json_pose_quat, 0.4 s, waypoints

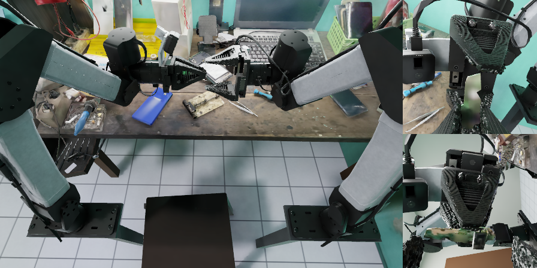R 312 -14 190, -3 100 -1, -25 -1 -97, 72. L 318 8 186, -2 -100 -2, -93 1 36, 17. Camera -82 0 567, 51 1 -86, 1 -100 0
{"right": {"position": [0.312, -0.014, 0.190], "rotation": [0.698, -0.705, 0.078, 0.098], "gripper": 0.072}, "left": {"position": [0.318, 0.008, 0.186], "rotation": [0.581, 0.586, -0.407, 0.390], "gripper": 0.017}}

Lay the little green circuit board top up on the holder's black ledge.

{"right": {"position": [0.318, -0.013, 0.194], "rotation": [0.703, -0.702, 0.083, 0.082]}, "left": {"position": [0.319, 0.009, 0.188], "rotation": [0.580, 0.584, -0.407, 0.397], "gripper": 0.000}}
